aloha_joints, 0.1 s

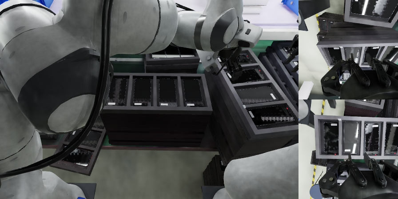R joints -2 -5 -30 -118 8 104 44, 435 -528 505, -3 25 -97, 98 19 2, 42. L joints -72 19 19 -98 -27 135 43, 405 -306 489, 4 -40 -92, 99 13 -1, 42. Camera -123 -5 991, 62 1 -79, 2 -100 0
[-1.248, 0.338, 0.340, -1.718, -0.465, 2.350, 0.759, 0.49, -0.044, -0.085, -0.521, -2.062, 0.143, 1.816, 0.759, 0.48]

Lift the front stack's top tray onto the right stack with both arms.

[-1.278, 0.205, 0.368, -1.918, -0.402, 2.413, 0.724, 0.48, -0.050, -0.087, -0.522, -2.090, 0.107, 1.850, 0.782, 0.48]
